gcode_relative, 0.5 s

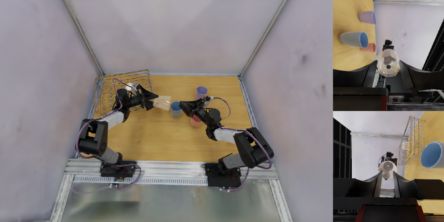R 311 -61 227, 70 71 9, 7 5 -100, 33. L 332 90 234, 43 -90 -6, 5 -4 100, 69. Camera -170 16 945, 52 1 -86, 3 -100 0

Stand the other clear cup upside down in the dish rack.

T1 G91 G1 X19.9 Y-1.3 Z3.9 A-20.0 B1.2 C6.4 S34.0
T2 G91 G1 X24.8 Y21.4 Z12.5 A19.4 B-3.3 C-0.9 S27.8
